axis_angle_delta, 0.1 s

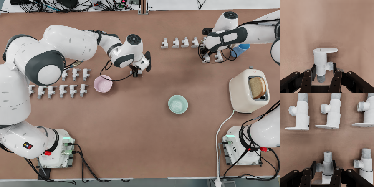R 566 -419 24, -1 -1 -100, 4 -100 1, 41. L 433 71 22, 0 0 -100, -100 -2 0, 41. Camera -88 40 1025, 35 0 -94, -1 -100 -1

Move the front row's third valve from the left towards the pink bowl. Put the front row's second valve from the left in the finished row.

right position: -0.3 0.7 3.9; rotation: 0.20 -0.77 0.60 0.3; gripper: 0.1
left position: -0.2 0.7 4.0; rotation: -0.45 0.46 0.76 0.5; gripper: 0.1
